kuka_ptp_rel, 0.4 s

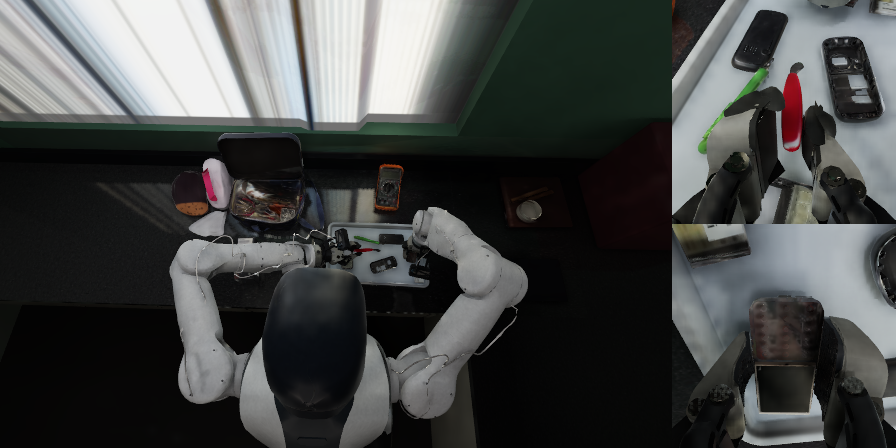R joints 48 -65 -81 -93 -107 -18 -44, 398 -310 31, -12 4 -99, 18 98 2, 38. L joints -4 -65 36 -96 11 0 20, 395 -108 71, 22 -93 -30, -97 -23 0, 11. Camera 65 -49 1182, 36 2 -93, 3 -100 -1

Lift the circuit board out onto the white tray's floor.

R: PTP_REL {A1 -0.91, A2 0.03, A3 0.15, A4 0.33, A5 0.22, A6 -0.02, A7 0.57}
R: GRIP(27.7)
L: PTP_REL {A1 0.02, A2 0.04, A3 0.08, A4 -0.28, A5 0.02, A6 0.17, A7 0.11}
L: GRIP(0.0)
